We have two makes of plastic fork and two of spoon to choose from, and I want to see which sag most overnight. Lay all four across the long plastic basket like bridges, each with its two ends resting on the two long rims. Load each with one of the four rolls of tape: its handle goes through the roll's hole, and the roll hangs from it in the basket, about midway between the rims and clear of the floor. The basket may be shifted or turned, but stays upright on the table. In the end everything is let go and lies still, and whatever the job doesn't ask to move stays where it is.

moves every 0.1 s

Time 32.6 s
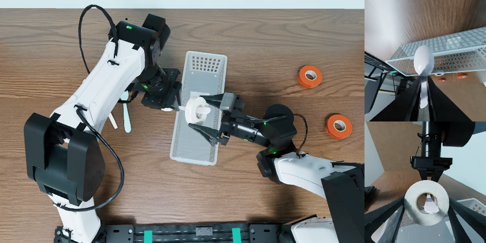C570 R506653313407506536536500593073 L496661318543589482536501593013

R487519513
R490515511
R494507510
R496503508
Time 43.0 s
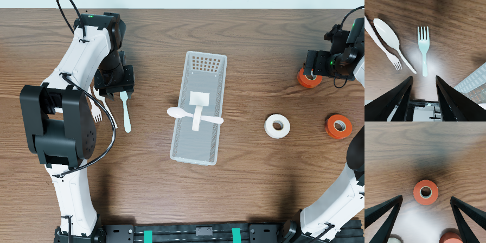C570 R604679360507588548599500486092 L454680334501598481599502516043

R498533501 L498532495488499497493
R497542496 L499537496491499497500
R496549489495500502500 L501538497495499497500
R496543490495500502500 L503529502499500497500
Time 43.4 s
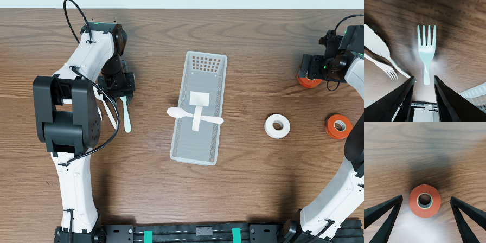C570 R605688363508587549599499486092 L453691334502596473599503516038

R497534494496500502500 L503524502498500498500
R497521494497500501500 L503517499497500498500
R497513493 L503510499
R497508493 L503503502
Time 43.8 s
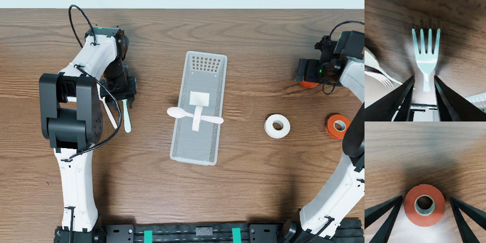C570 R605693363507587548599500485092 L453696333502595470599503516038

R497508493 L503501502
R497508493 L503501502
R497508493 L503501502
R497508493 L503501502
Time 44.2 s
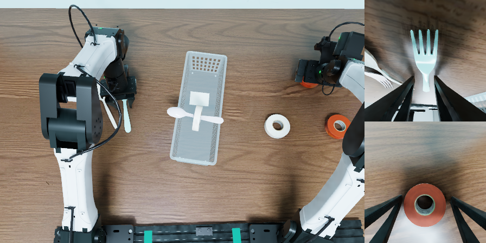C570 R605694362507588548599500485092 L453696333503595470599502516038

R498505494 L502501501
R499502497
hold
hold
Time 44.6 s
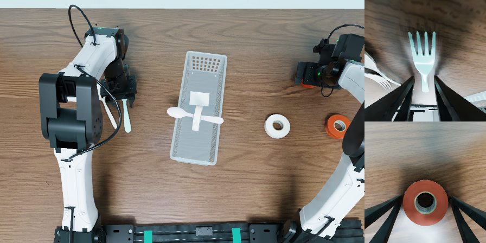C570 R604695361507588546599500485092 L454696334504596471599501516038

hold
L500498500
L500495501
L500495504
L500495508
L500501505
L500506501
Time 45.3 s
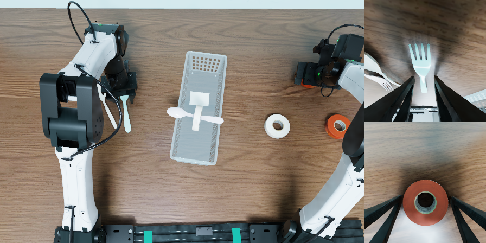C570 R604695361507588546599500485092 L454695337504596473599500516038

L499505498
L499502499
hold
hold
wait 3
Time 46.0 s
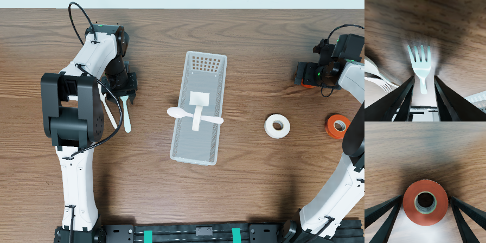C570 R604695361507588546599500485092 L454696336504596472599500516038

hold
hold
hold
hold
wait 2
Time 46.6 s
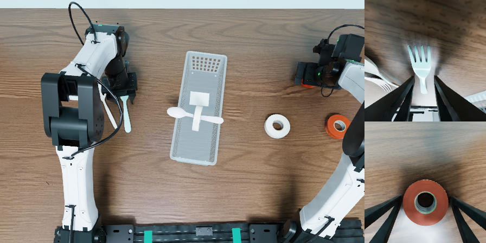C570 R604695361507588546599500485092 L454696337504596472599500516038

R500499500500500500460 L500501499500500500462
R500499500500500500460 L500501499500500500462
R500499500500500500477 L499501499500500500486
R500499500500500500477 L499501499500500501488
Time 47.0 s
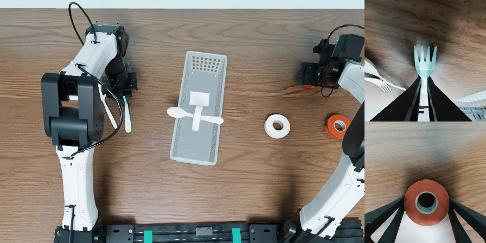C570 R604695361507588546599500485074 L455696336505596472599500517013

R500499500500500500477 L499501499500500501488
L499501498500500501488
R499492500 L499493498
R498485500 L499486497
R492473498503497502490 L499473499
R486462498506494502490 L500461502
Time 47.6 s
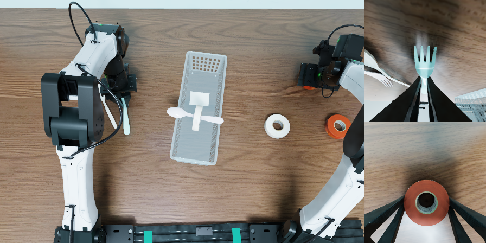C570 R604694359506590544599501485074 L454694334504594467599502516013

R473455496511488504490 L501455509505500499490
R461455493515483507490 L502455512507500499490
R445456488518476511490 L504462511507497498490
R434456483519471513490 L507469509507493497490
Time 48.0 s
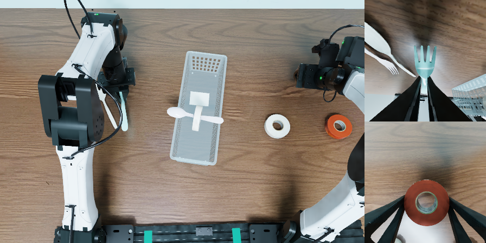C570 R594683354494583555600508499074 L454687334503594466599502517013

R423452479521467515490 L513469506506486495490
R418447478524464516490 L519465503506480492490
R415445475525463517490 L527457502505471489490
R414445472525462518490 L533450500504465487490
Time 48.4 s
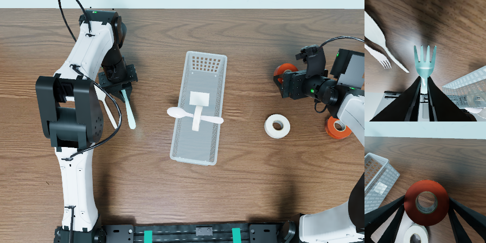C570 R571669347465567566593517532074 L458683334513594468594498534013

R414446469524462518490 L537448497500461485490
R415447467524462518490 L539449494496460484490
R416447464523462518490 L540450493493459483490
R417448461522462518490 L540450492491459482490
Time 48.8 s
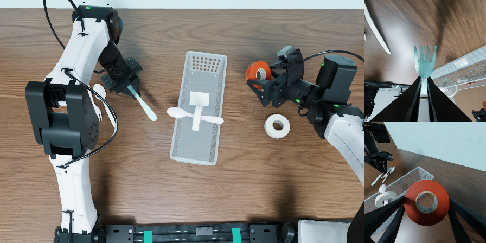C570 R545654339433541562572516567074 L468674332535589471575492566013

R420450460520463518490 L541448492489461481490
R424453459518464517490 L541447493487462481490
R435460461513468515490 L540449495486465481490
R445467463509472513490 L539450494486468482490
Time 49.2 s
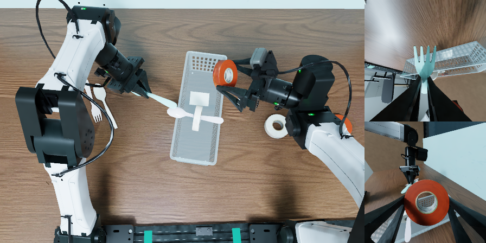C570 R522639330411516542544504590074 L477665329556579475546496589013

R459475470506478510490 L533455495488474484490
R467483476503482508490 L529458495490479486490
R479494484499487505490 L523464495494486489490
R487502490496491503490 L519469495497491491490
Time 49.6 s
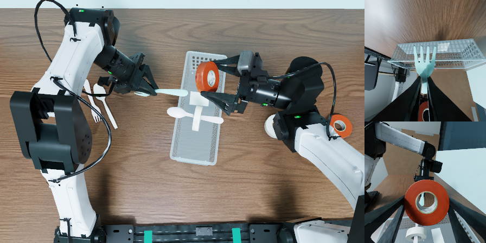C570 R512631324404505529529499596074 L482660329567571478527504596013

R494505495496494501490 L515472496500495493490
R496504496497496501490 L512474497502497494490
R496504497498496500490 L511475497503498495490
R497504497498496500490 L510475497504499495490
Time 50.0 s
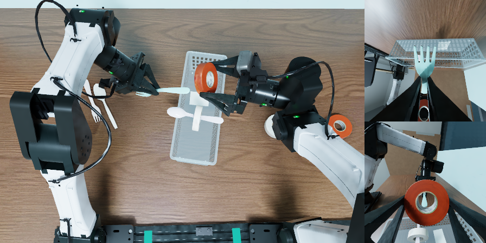C570 R512631323404505527527500596074 L483659329569569479523507597013

R497504497498496500490 L510476497504499495490
R497504498498497500490 L508479497504500496490
R497503499498497500490 L505487498502500497490
R498501499 L502495499
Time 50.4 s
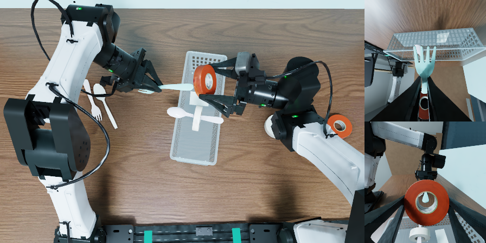C570 R511633323403506525525502597074 L485653328572567482523502597013

L501500500
R499497500
R500497501
R500497502
R500497502
R500497502
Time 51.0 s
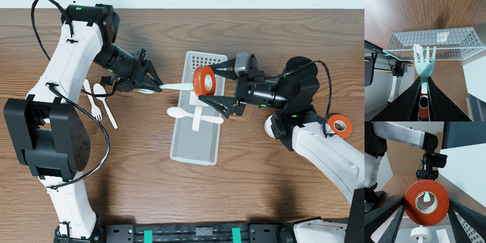C570 R511633322403506523524503597074 L486653328572567482523502597013

R500497502
R500498501
hold
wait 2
R497507501
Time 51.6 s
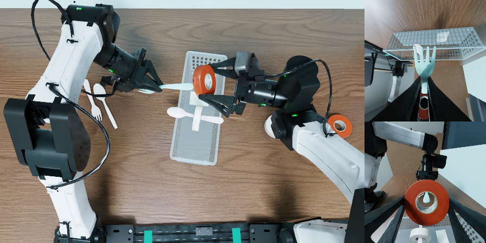C570 R511633322403506523524502597074 L486653328572567482523502597013

R495513501
R493519500
R493524500
R496522498498502500490
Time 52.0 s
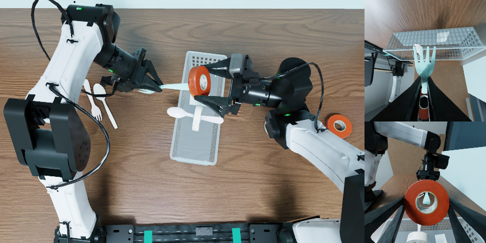C570 R508635323402504521521499598074 L486653328572567482523502597013

R499520498496503499490
R501514499496503499490
R502511499497503499490
R502511498497503499490
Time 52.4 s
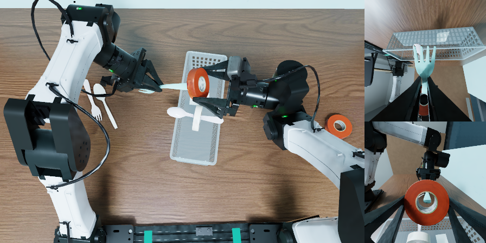C570 R507637323402504522522500598074 L486653328572567482523502597013

R502511498497502499490
R501508499
R501504499
R500503499
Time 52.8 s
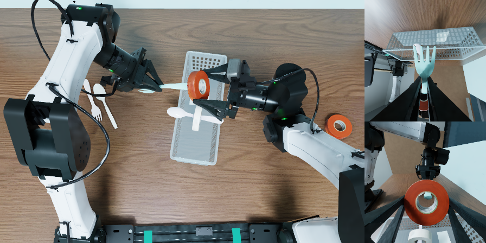C570 R508639322403505523523502597074 L486653328572567482523502597013

R500502499
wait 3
R500500501
R499501503
R497502503
R495503503
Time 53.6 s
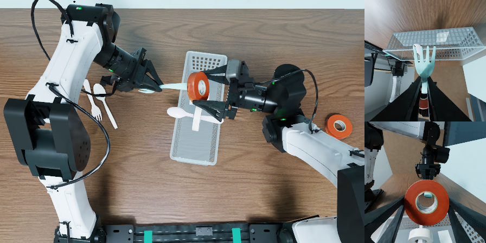C570 R507640322403506523523503597074 L486653328572567482523502597013

R493502504
R493502505
R492502506
R492502506
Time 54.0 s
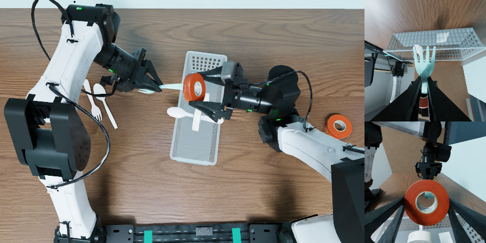C570 R505642323403506523523503597074 L485653328572567482523502597013

R486504507
R481507508
R475510510
R472510511
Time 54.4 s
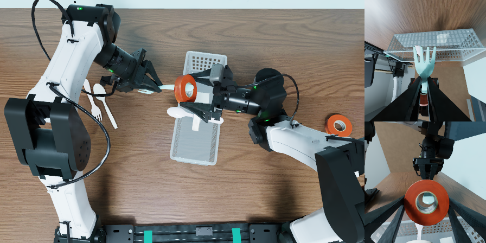C570 R499647324403507524524502597074 L485654328571568481524502597013

R472510512 L501498500
R472510512 L501498501
R478507511 L501498501
R483505509 L501498501
